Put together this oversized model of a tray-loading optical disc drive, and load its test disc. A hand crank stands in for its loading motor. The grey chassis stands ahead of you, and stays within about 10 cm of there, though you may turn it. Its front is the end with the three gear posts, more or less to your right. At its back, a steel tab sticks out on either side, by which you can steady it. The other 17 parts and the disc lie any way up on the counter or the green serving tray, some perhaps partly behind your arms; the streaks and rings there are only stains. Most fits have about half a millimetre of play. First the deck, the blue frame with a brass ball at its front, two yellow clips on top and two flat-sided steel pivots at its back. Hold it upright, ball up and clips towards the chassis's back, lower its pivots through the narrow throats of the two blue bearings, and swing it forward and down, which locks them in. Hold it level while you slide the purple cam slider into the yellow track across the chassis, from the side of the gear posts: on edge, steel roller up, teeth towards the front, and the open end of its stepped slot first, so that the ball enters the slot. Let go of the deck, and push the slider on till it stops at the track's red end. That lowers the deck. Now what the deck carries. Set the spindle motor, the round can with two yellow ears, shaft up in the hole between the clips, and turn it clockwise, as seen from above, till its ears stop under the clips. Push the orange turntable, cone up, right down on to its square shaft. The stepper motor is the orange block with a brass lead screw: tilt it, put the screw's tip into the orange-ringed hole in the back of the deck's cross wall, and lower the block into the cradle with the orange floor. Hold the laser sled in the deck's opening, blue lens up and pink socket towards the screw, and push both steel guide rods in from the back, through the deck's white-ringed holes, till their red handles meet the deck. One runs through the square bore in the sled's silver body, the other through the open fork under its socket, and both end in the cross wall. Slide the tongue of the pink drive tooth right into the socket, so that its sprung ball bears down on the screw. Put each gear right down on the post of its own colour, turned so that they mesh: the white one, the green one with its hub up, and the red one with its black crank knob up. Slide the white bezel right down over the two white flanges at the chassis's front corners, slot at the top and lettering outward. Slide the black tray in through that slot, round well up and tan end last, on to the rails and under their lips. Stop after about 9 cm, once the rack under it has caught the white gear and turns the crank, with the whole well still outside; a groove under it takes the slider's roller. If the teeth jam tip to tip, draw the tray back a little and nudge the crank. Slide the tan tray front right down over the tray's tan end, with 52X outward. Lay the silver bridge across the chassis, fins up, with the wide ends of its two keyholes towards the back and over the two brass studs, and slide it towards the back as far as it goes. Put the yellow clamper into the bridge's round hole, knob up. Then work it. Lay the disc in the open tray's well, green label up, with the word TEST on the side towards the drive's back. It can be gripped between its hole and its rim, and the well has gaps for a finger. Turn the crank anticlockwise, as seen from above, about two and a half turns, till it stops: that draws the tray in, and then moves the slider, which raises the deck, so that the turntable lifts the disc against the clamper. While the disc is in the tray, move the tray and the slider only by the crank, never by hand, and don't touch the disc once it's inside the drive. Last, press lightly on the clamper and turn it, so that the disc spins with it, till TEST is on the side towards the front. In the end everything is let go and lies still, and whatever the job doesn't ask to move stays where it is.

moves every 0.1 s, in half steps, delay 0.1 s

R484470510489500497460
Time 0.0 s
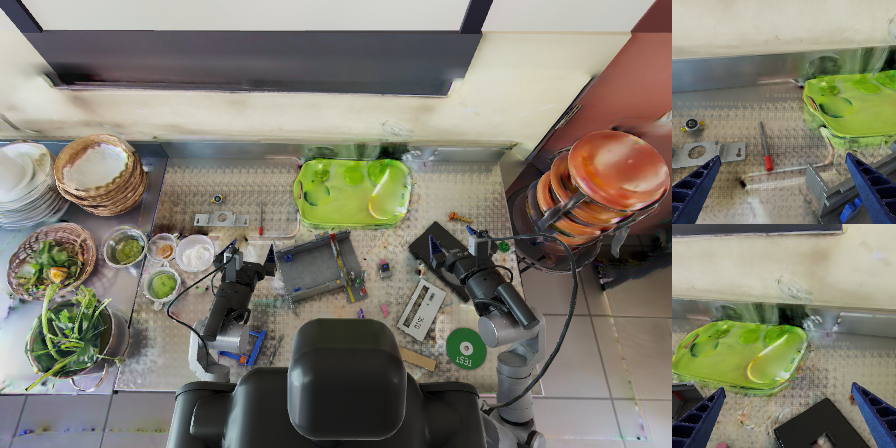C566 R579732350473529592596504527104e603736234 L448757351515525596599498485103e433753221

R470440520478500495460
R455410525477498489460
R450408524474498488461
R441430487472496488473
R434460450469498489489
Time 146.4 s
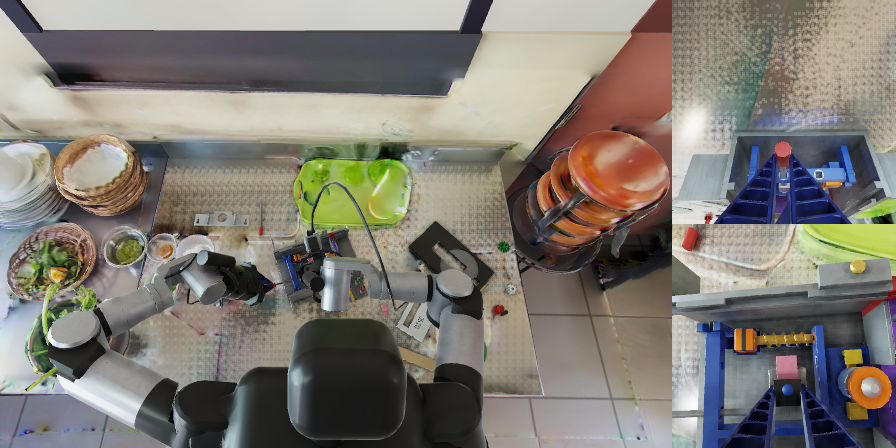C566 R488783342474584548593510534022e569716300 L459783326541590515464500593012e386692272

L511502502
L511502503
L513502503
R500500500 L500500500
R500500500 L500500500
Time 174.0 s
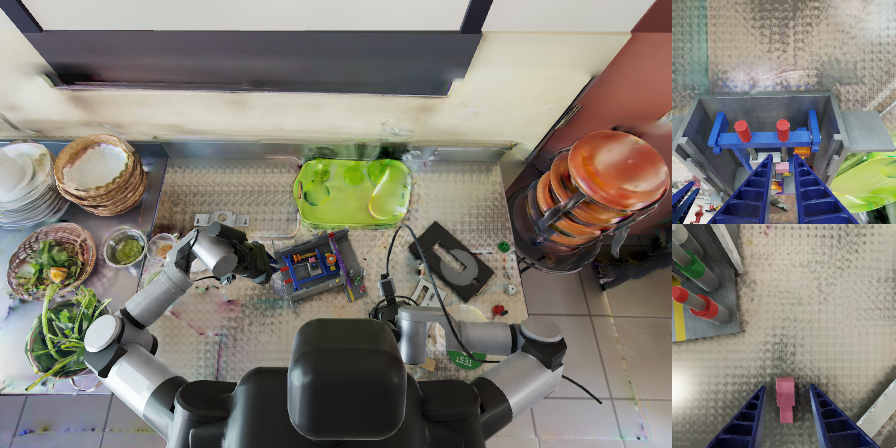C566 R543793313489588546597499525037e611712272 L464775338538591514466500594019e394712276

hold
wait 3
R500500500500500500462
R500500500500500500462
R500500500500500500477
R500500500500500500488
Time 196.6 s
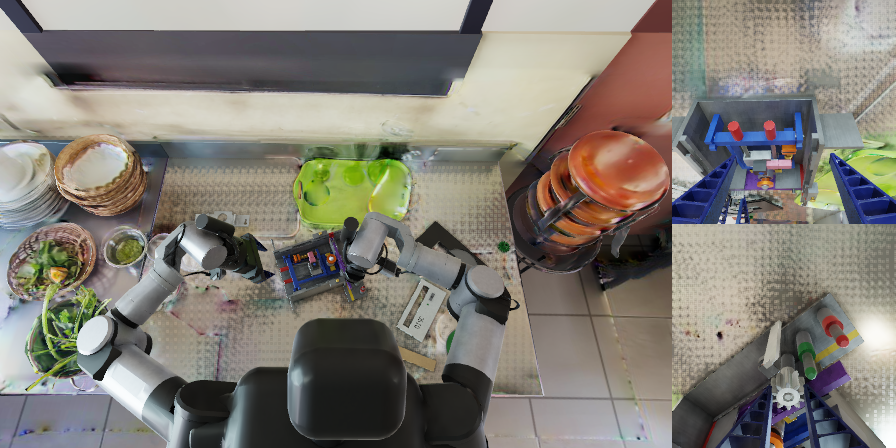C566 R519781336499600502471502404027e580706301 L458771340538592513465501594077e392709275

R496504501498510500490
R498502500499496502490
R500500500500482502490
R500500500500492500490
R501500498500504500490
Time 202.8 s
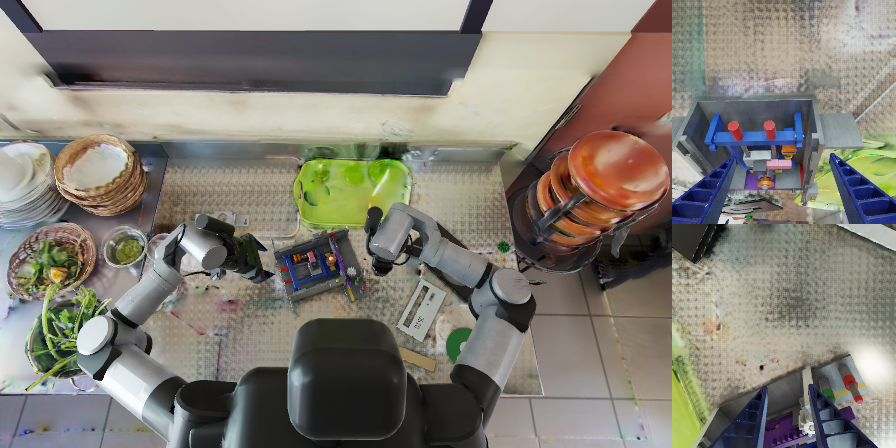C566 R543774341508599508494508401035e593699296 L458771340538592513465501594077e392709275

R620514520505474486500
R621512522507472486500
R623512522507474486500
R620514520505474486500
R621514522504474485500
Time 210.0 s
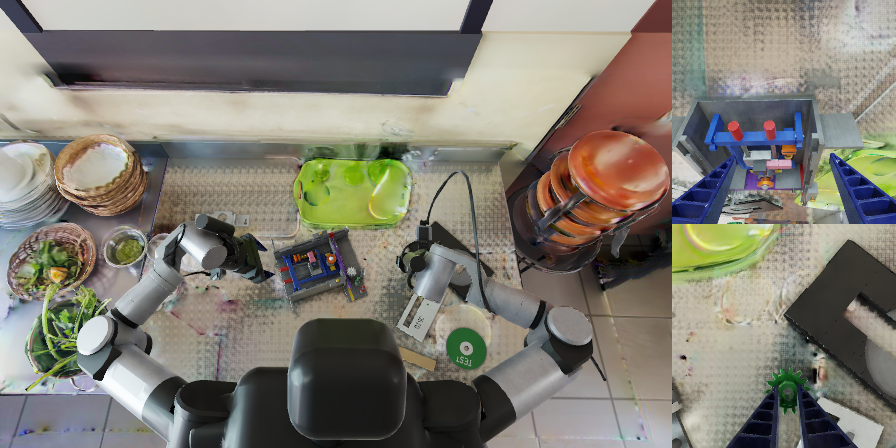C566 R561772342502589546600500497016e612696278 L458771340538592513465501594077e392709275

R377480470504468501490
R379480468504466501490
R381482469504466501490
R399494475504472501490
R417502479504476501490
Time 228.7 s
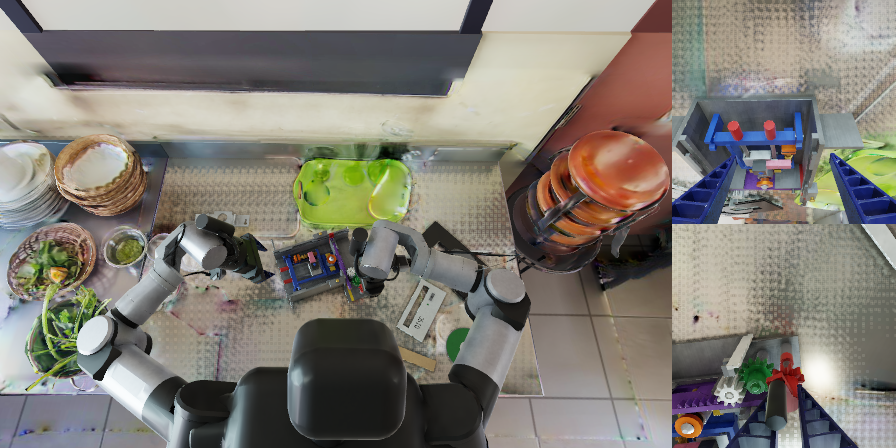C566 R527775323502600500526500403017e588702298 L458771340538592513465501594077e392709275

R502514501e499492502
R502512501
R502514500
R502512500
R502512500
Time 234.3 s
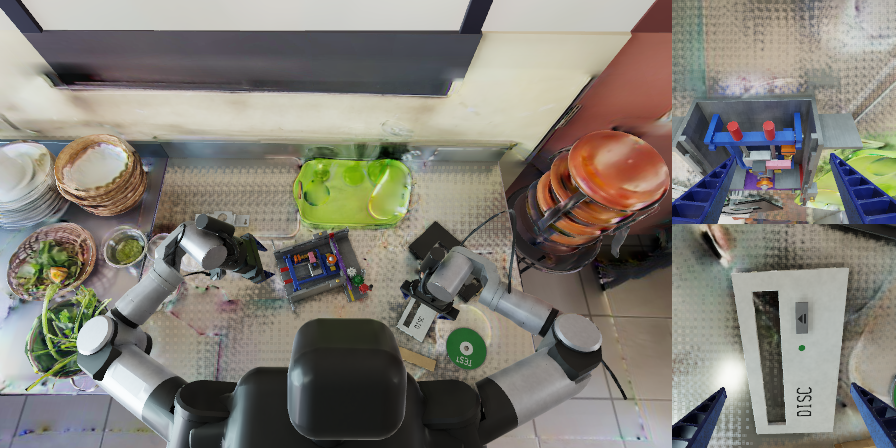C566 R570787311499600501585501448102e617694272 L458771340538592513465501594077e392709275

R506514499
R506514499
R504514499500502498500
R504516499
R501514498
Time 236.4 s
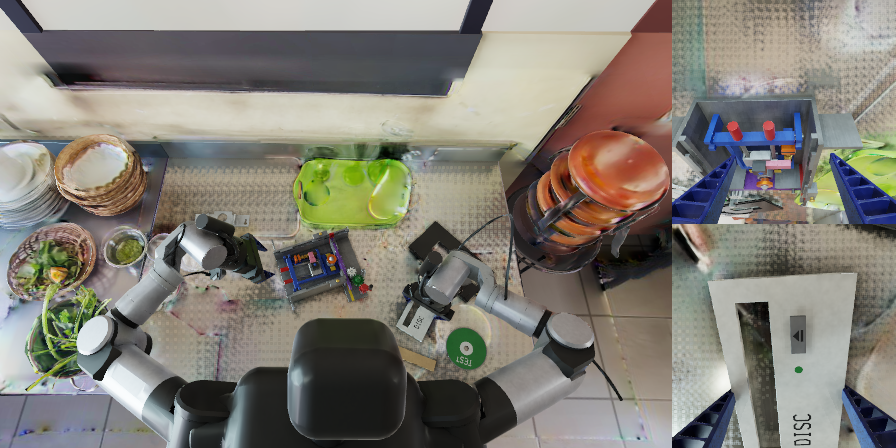C566 R571794311500600501585500447085e616697273 L458771340538592513465501594077e392709276

hold
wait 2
R497462503502494501490 L518466508504516501523
R491422506505490505490 L539432517508530500524
R469398526519468520490 L554404528512538499513
R451396535528450530490 L557396530515542501500
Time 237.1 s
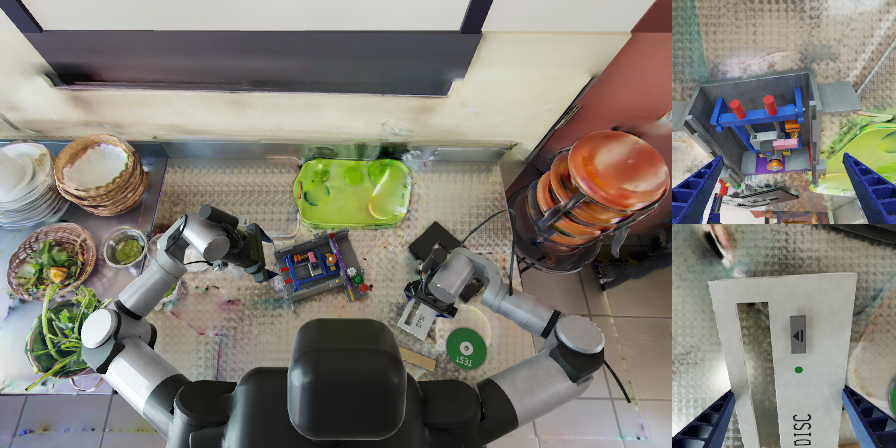C566 R570784312496600504589506455085e618691270 L463762342539591511480497598099e396706281

R445394536532446531490 L559392531515544501500
R446394534534446531490 L558392529515544501500
R449394535539450526490 L558394529514542499500
R449394537545452524490 L558394529514542499500
R441406535547452524490 L558396527514542499500
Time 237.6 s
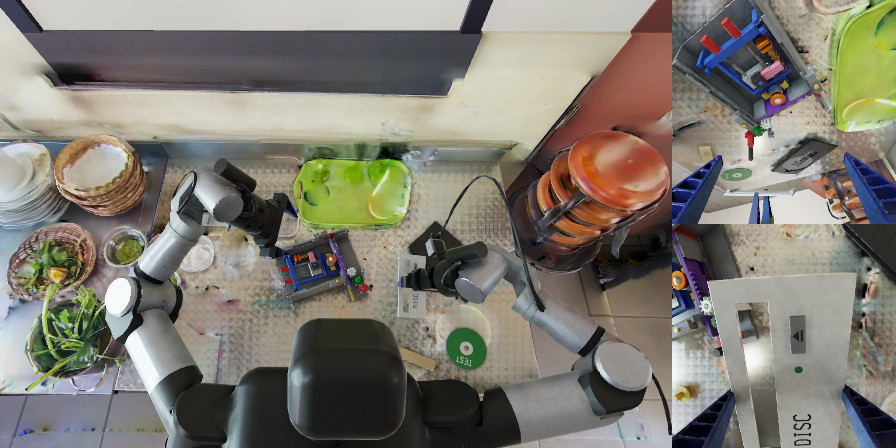C566 R554754321459587526591539516085e622676259 L480733349543590505525483595100e411694297

R440418539546456522490 L558396527514542497500
R419452548550458519490 L557454521510528498500e557446523
R408480561556462517490 L555512515506514499500e536478512
R396496554556464517490 L537550508501506504500
R396498556557468515490e493612541 L530552503
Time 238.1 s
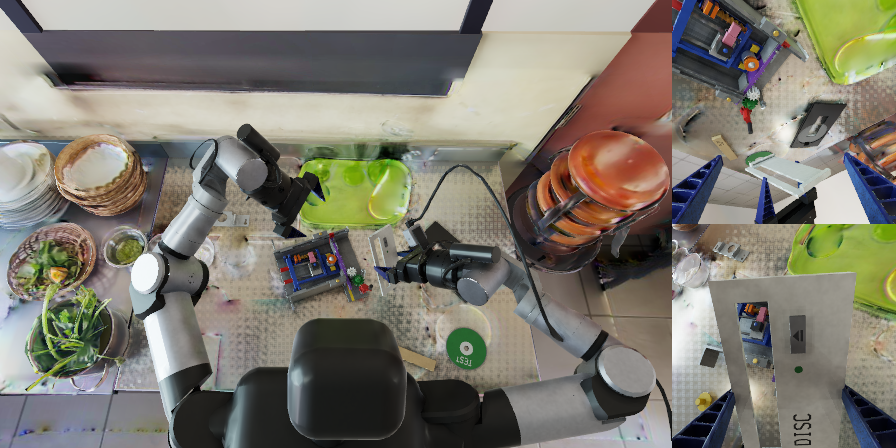C566 R532742336432560542568530567085e621681260 L494725353545589502547475585100e425685304

R397498558561472514490e481624542 L513534501
R400492563563476516490 L504512499
R401496559562480512490
R404498560564484511490
R421498546551488508490 Le491488498
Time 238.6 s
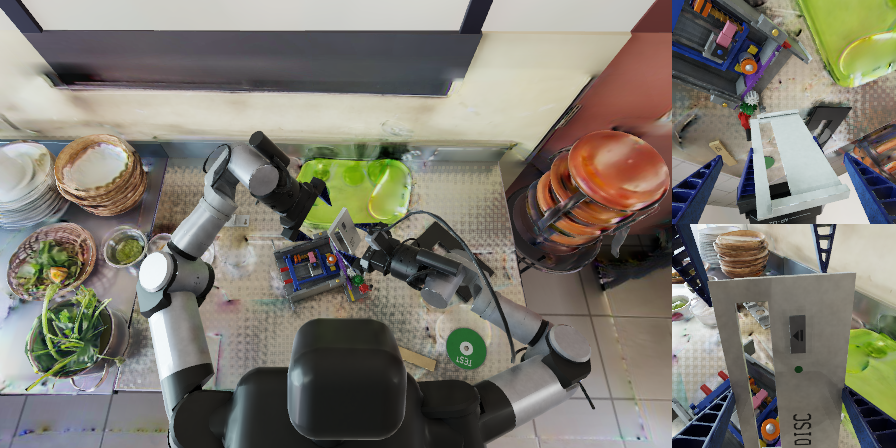C566 R505741352417523551549487586085e614706271 L496729353544590501547476585100e426687305

R445504536534492506490e461508553 Le491486496
R472498521517496504490 L496500501
R491502504506496499490
hold
hold
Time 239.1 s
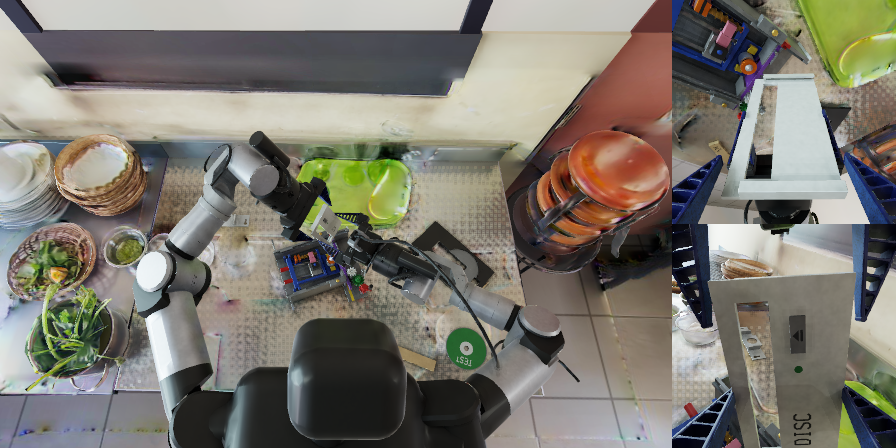C566 R498742356414513550546475585085e608710279 L496729354544590501546476585100e426685304

R500496502
R500496502
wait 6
L500506502501502498500
L503512503
L503516503
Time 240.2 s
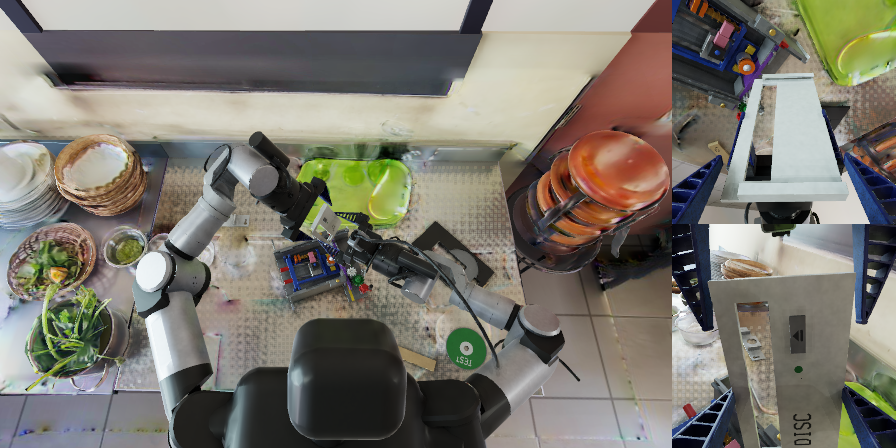C566 R498741356415513550546475585085e608710279 L496730354545589502547474585100e426686304

L505512503502502500500
L502512501
L504514501
L504516501
L504514501
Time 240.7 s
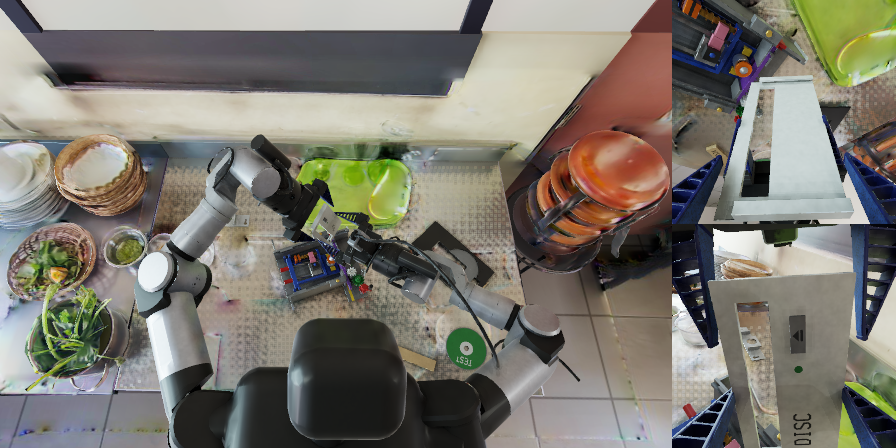C566 R498741356415513550546475585085e608710279 L498732354546589502548473584100e426687304

L504514501
L506516501
L504516499
L504512499
L502508500
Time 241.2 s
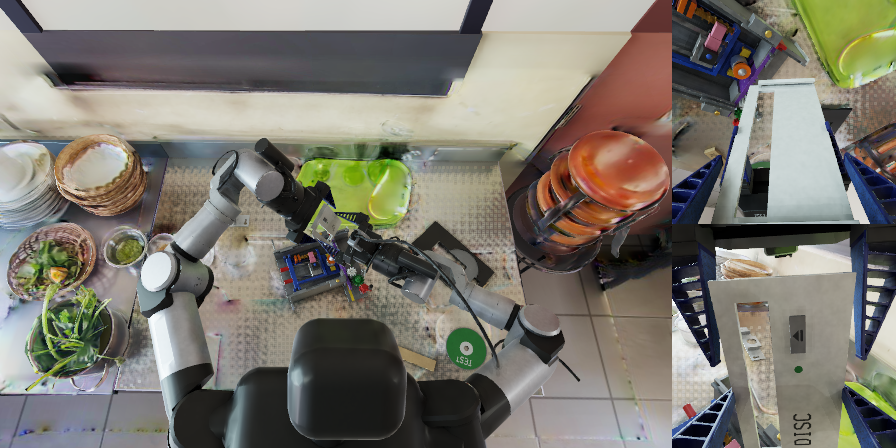C566 R498741356415513550546475585085e608710279 L499735354546589502548473584100e426689305

L500506500
hold
hold
hold
hold
hold
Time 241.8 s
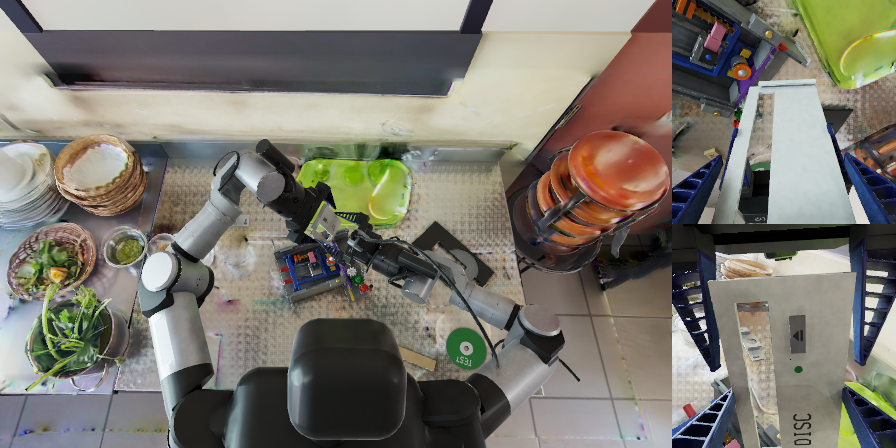C566 R498741356415513550546475585085e608710279 L499736354546589502548473584100e427689305

L500500500500500500460
L500500500500500500460
L500500500500500500460
L500500500500500500460
L500500500500500500460
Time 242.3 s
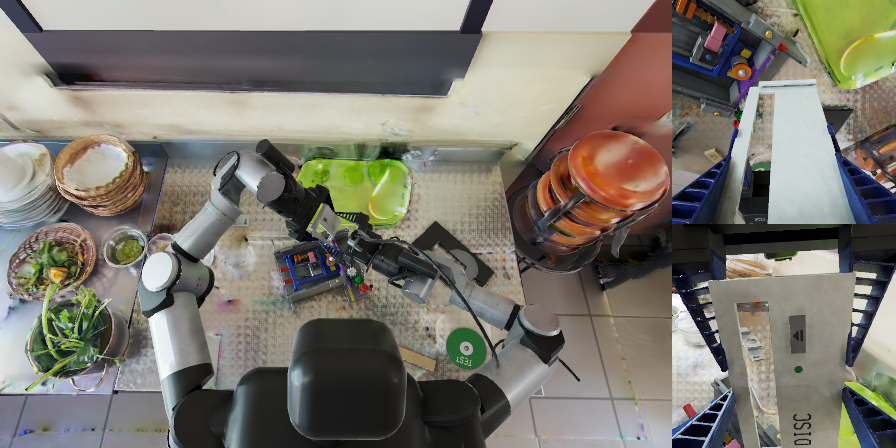C566 R498741356415513550546475585085e608710279 L499736354546589502548474584085e427689305

L500500500500500500460
hold
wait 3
R500500500500500500514
R500500500500500500511
R500500500500500500509
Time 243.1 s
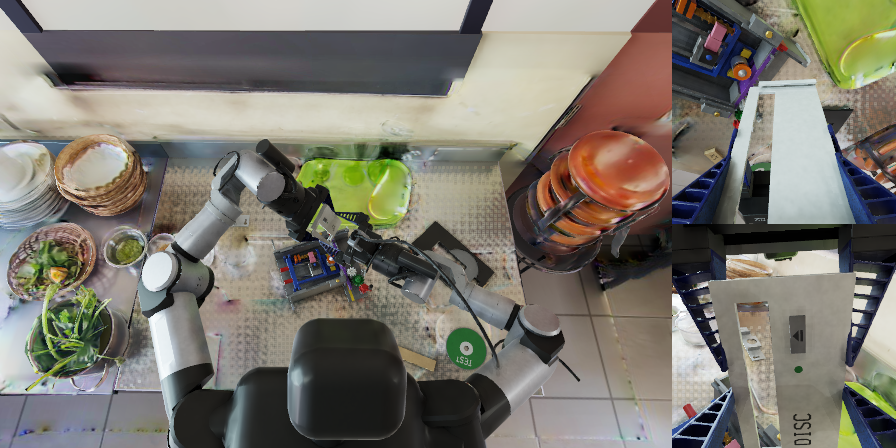C566 R498741356415513550546475585094e608709279 L499736354546589502548474584085e427689305

hold
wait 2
R516498490
R533496482
R552498467
R566494457
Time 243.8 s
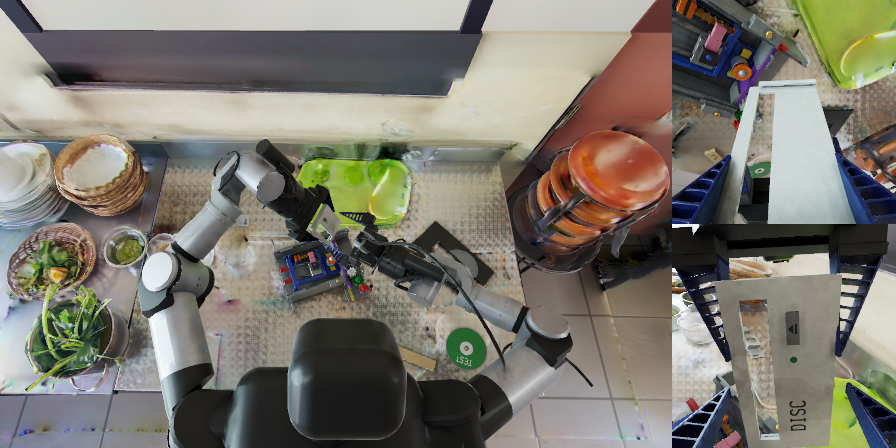C566 R503740354415512551547475585094e611705276 L499736354546589502548474584085e426690305

R573486453496500493500 L499500504487482491490
R575480453495502489500 L498502509477466483490
R541460474492504475500 L493504512470454478490
R511452493484506461500 L495504512467448475490
R489430505486502458500 L493504512465450474490
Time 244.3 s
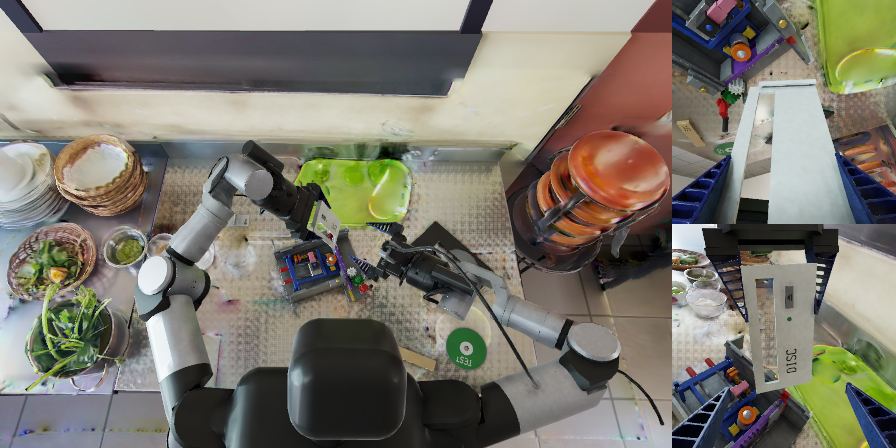C566 R519735345420529552546475585095e619685267 L499736356556583501520486597085e423693303

R488436509486504458500e473426533 L492504510463454474490
R486440512486504458500e463442550 L493504514459454475490
R485444514485504456500 L493506514457454473490
R478466522493502473500 L493506514455458474490
R474490527499500488500 L491506513453460474490
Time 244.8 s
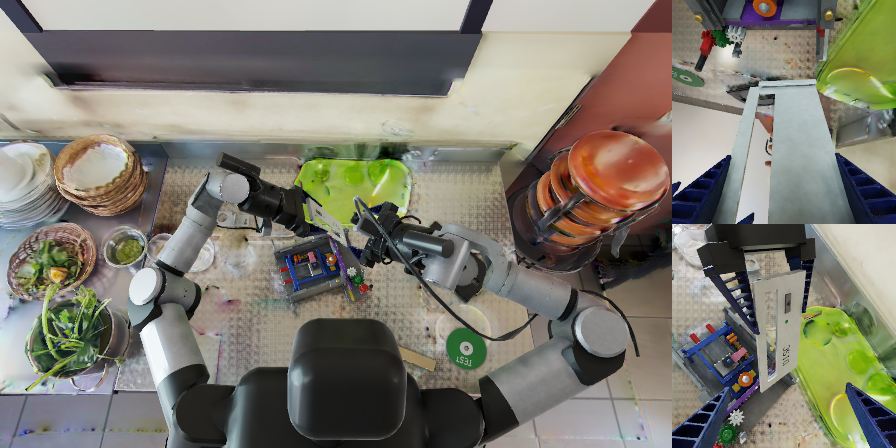C566 R516722348439563548539472587095e612671277 L498737359574567501478524594085e417701299

R477522524 L493502514453462474490
R475528525 L493504514451464475490
R477532522 L495504514448466473490
R478532522 L493506514448468473490
R481526517 L493506512460476481490
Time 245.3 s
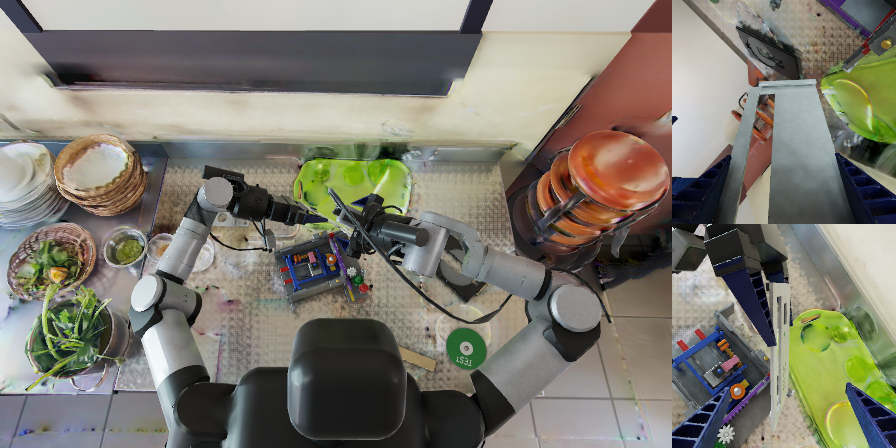C566 R509727354442566548538470588095e605673287 L496738363589545501462573556085e415708297

R486520512 L496502509472482486490
R494510508 L499498504486490491490
R501506504
R500504502
hold
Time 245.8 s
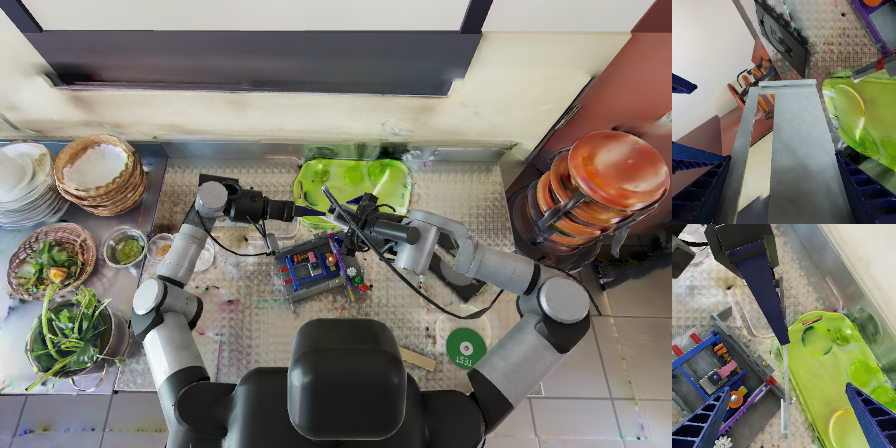C566 R507729356442566547538471588095e602675289 L495739364592540503462582544085e415711296

hold
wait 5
R500500500500500500460
R500500500500500500460
R500500500500500500460
R500500500500500500460
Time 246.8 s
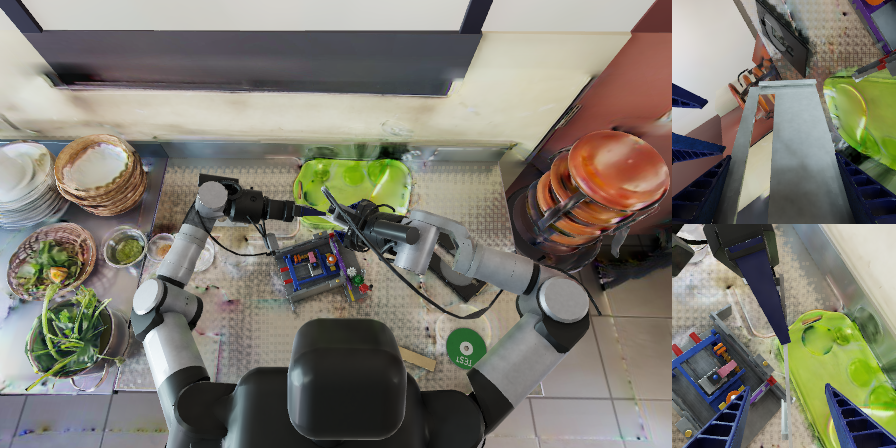C566 R507729356442566547538471588055e602675289 L495738364592540503463582544085e415711296

R500500500500500500471
R500500500500500500487
hold
hold
hold
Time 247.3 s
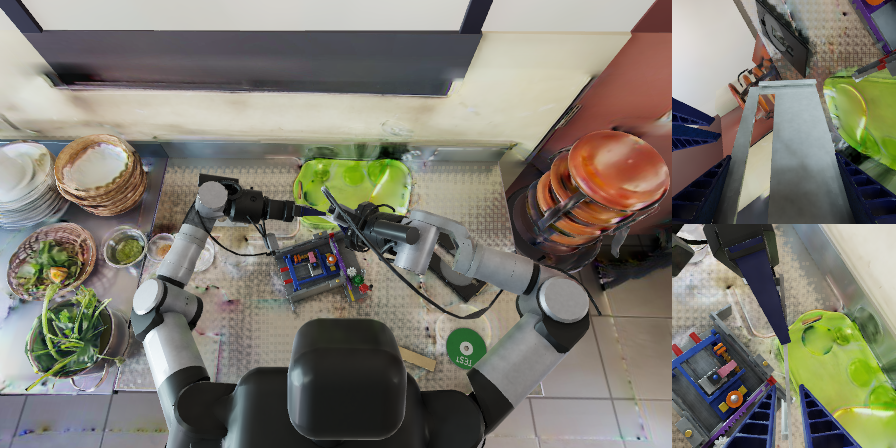C566 R507729356442566547538471588020e602675289 L495738364592540503463582544085e415711296

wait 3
R497502503
R493506506
R491508506
R495504503
R495504503
R491506506
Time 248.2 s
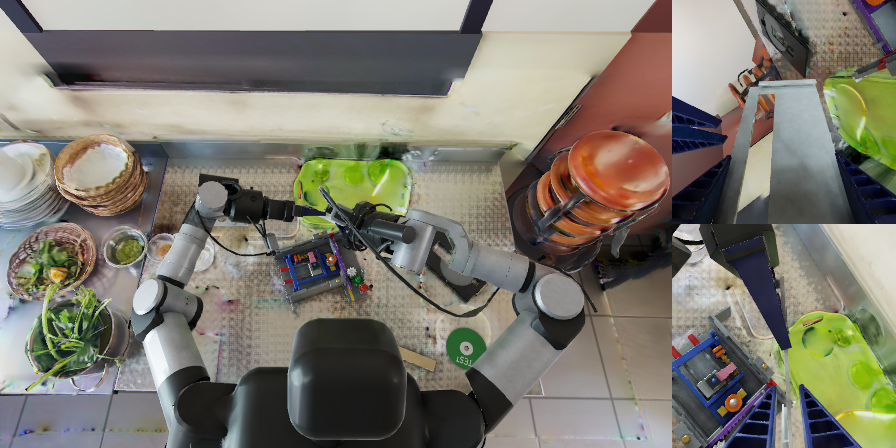C566 R505730357442566547538471588020e601676291 L495738364592540503463582544085e415711296

R491508506
R495506505
R495506505
R493508506
R493510506
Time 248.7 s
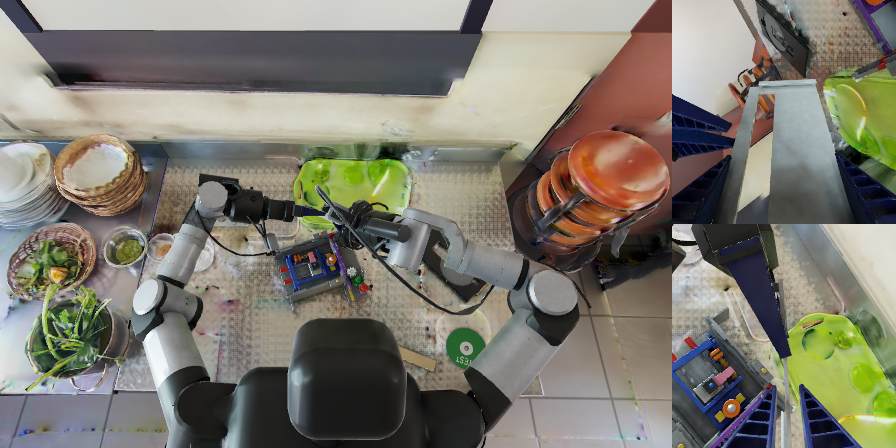C566 R503732358442566547538471588020e599677293 L495738364592540503463582544085e415711296

R495508503
R495506503
R493508506
R494510508
R495506505
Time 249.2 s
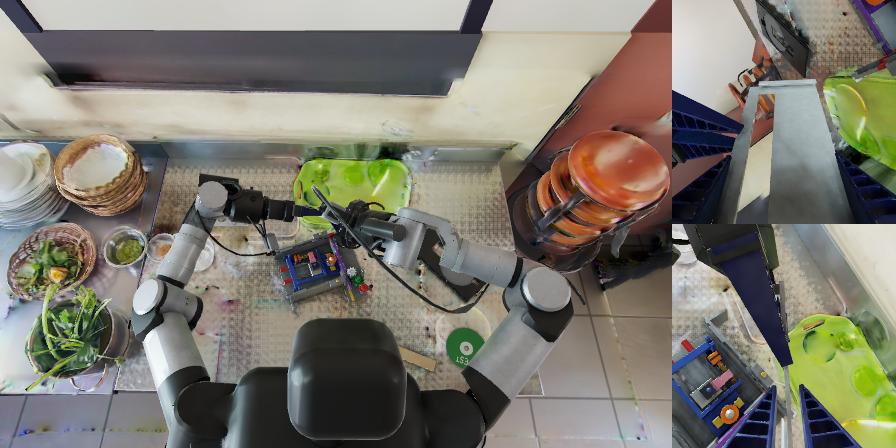C566 R502734360442566547538471588020e598678294 L495738364592540503463582544085e415711296

hold
hold
hold
hold
R500500500500498500480
R500500500500498500480
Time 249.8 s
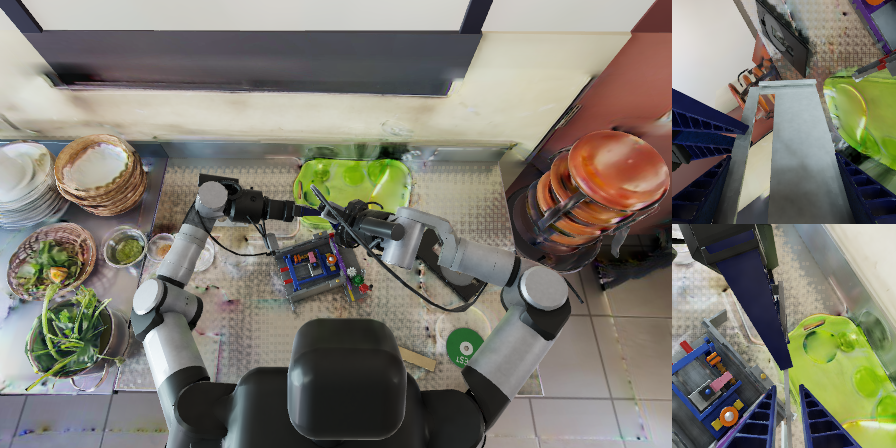C566 R501735360442566547538471588014e597679294 L495738364592540503463582544085e415711296

R500500500500500500493
hold
hold
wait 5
L500500500500500500519
L500500500500500500519
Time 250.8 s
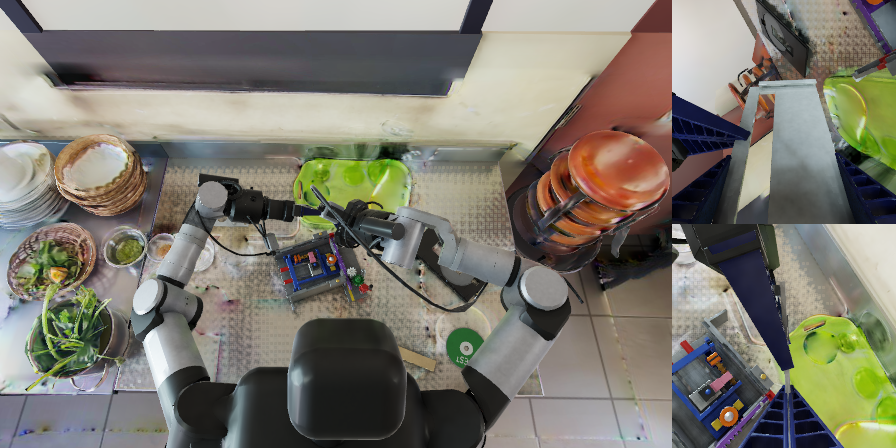C566 R501735360442566547538471588004e597679294 L495738364592540504463582544086e415711296

L500500500500500500515
hold
hold
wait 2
L483494498
L467486498
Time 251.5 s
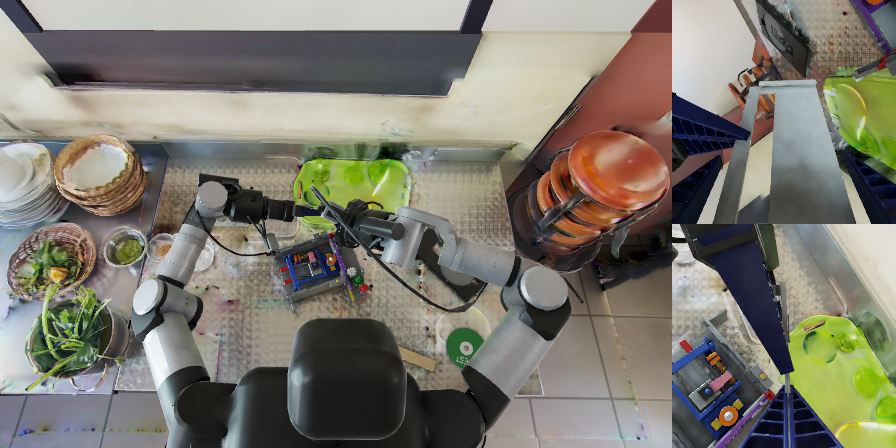C566 R501735360442566547538471588004e597679294 L495738364592540503463582544101e414710295

L438476501
L422468500
L410464501504500501500
L409462497506502501500
R516512496485516497497 L451486485527506502500
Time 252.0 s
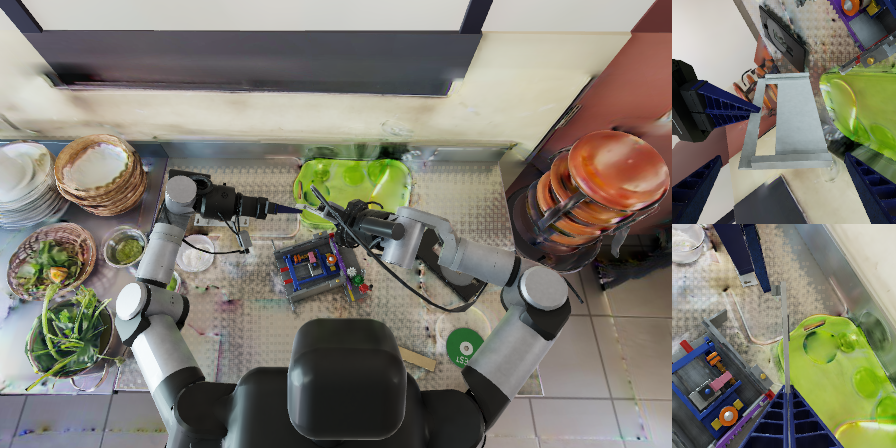C566 R501735360442566547538471588004e596679295 L477731363592540502463581545101e408707293

R529526493470532495497 L496512474550512502500
R537530493463542492497 L527536458559518504500
R543534492458548490497 L535540459563518505500
R546534493462550489497 L541540455563520505500
R546536495464552488497 L539540458565518507500
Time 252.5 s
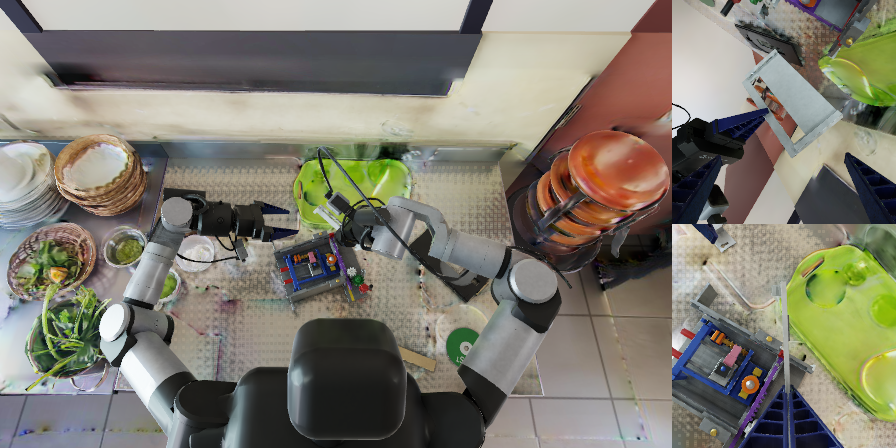C566 R510743357462583541566493575004e591677298 L479736355591540510470548583101e400713283

R546536493466554486497 L533532467550514504500
R546534493470556485497 L524522474536510504500
R536538495476544487497e465520519 L512510489519504502500
R530542497481534490497e473528515 L503504495
R514536497491520496497
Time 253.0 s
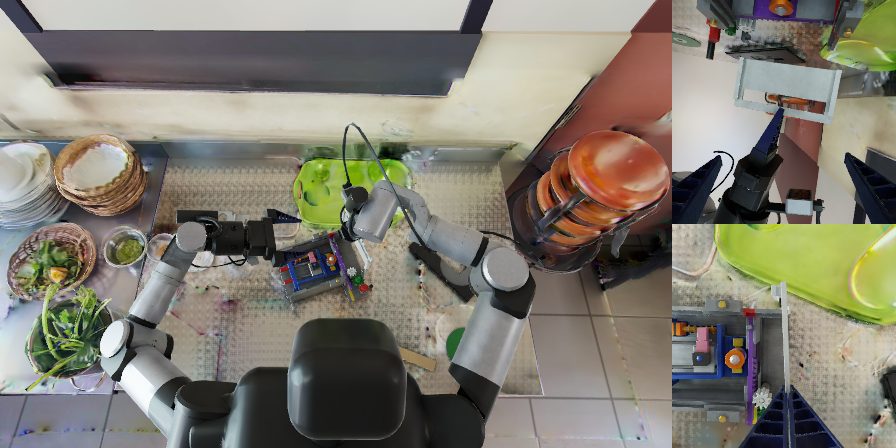C566 R522754355490596526593500536004e581678303 L485742348591538515478516596101e398720276

R504526501
R502516500
R502506500
hold
hold
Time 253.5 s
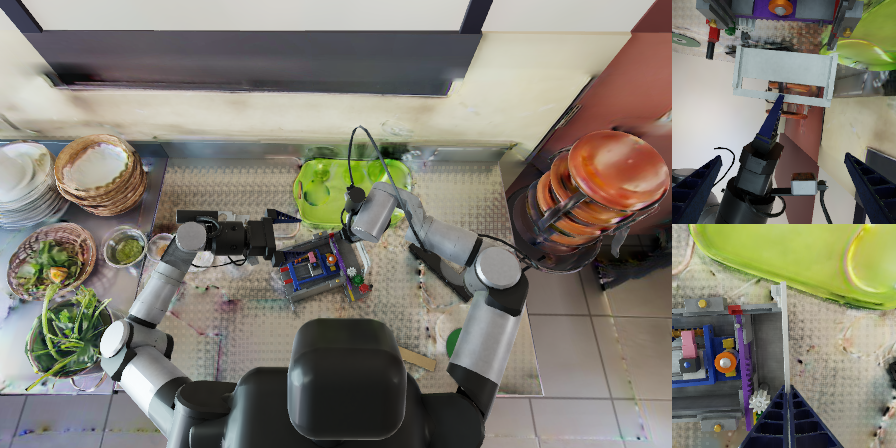C566 R522757355491596525594500533004e579681304 L485742348591538515478515596101e398720276

R498504500500498498497
R498506500499496496497
R500506500
R502506501
R502506500
R500508500
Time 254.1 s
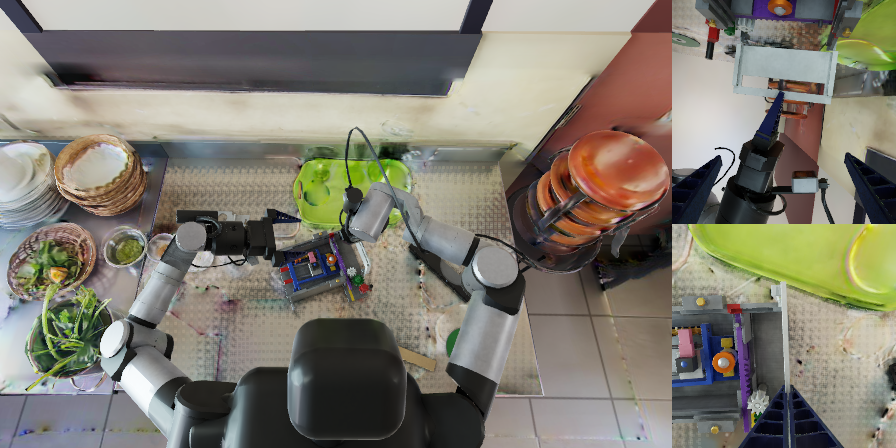C566 R522759355492597525594499535004e578681304 L485742349591538515478515596101e398720276

R500508500
R502510500
R502510500
R502512500
R502514500
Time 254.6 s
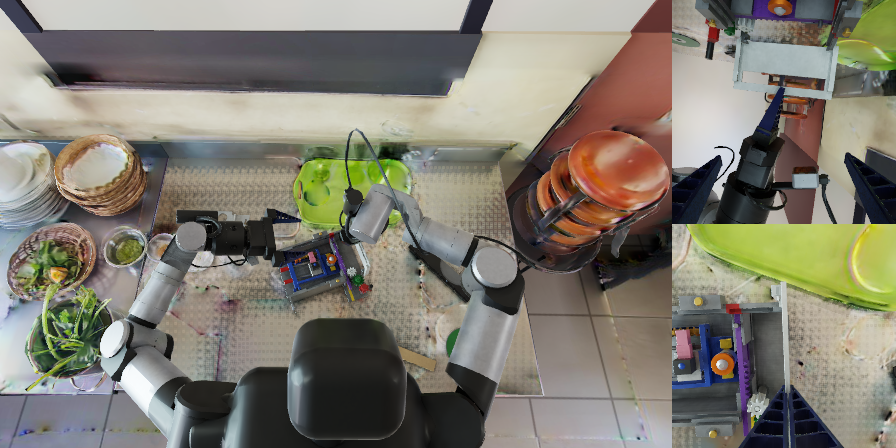C566 R522761355491597525594499535004e578682304 L485742349591538515478515596101e398720276

R502516500
R502512500
R502512500
R502514501
R502514501
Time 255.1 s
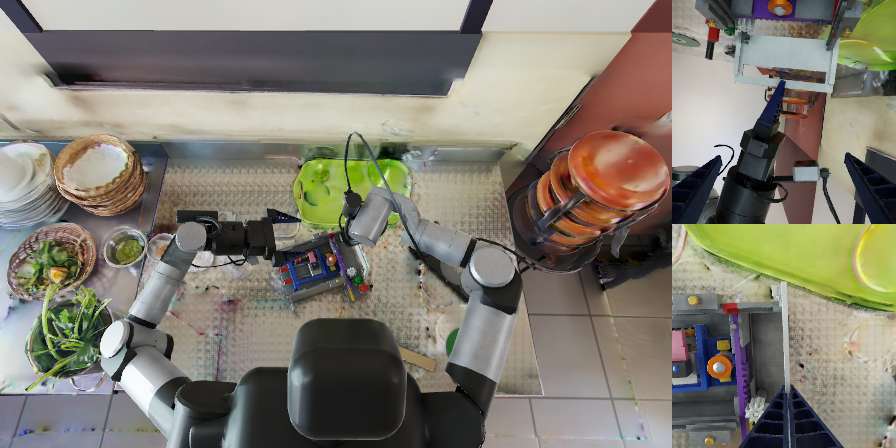C566 R522764355492597525594499535004e578684304 L485742349591538515478515596101e398720276

R502514500
R502514500
R502514500
R502514500
R502514500
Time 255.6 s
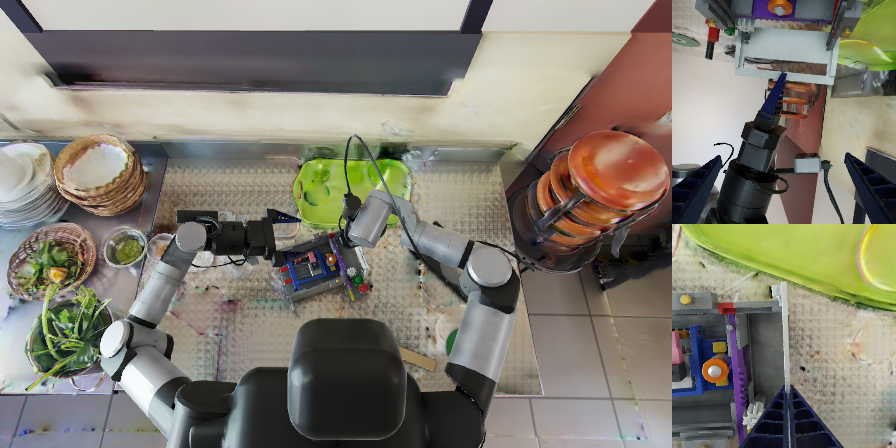C566 R522767355492597525594499535004e578685305 L485742349591538515478515596101e398720276

R502514500
R502514501
R502516501
R502514500
R502514500
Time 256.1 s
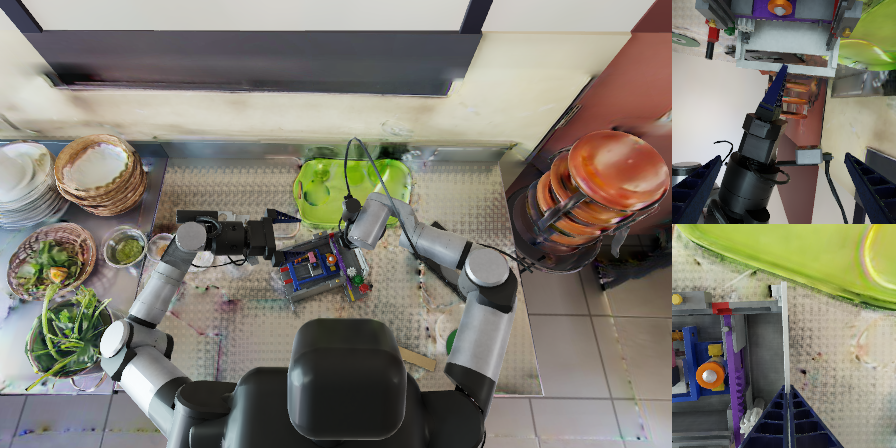C566 R522771355492597525594499535004e578687305 L485742349591538515478515596101e398720276

R502514500
R502514500
R502514500
R502514500
R502514500
